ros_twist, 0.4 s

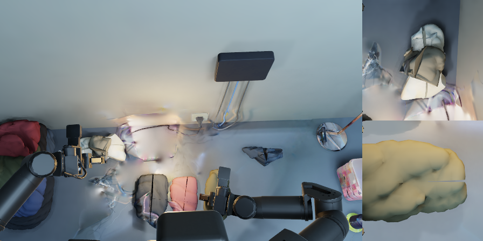R 251 -135 31, 17 -3 -98, -18 -98 -1, 107. L 369 382 200, 26 2 -97, 9 -100 0, 107. Camera 42 19 1328, 41 0 -91, 0 -100 0

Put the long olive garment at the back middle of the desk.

right_twist: {linear: {x: -0.001, y: 0.000, z: -0.061}, angular: {x: 0.00, y: 0.00, z: 0.00}}
right_gripper: {position: 0.105}
left_twist: {linear: {x: 0.000, y: 0.000, z: 0.000}, angular: {x: 0.00, y: 0.00, z: 0.00}}
left_gripper: {position: 0.107}
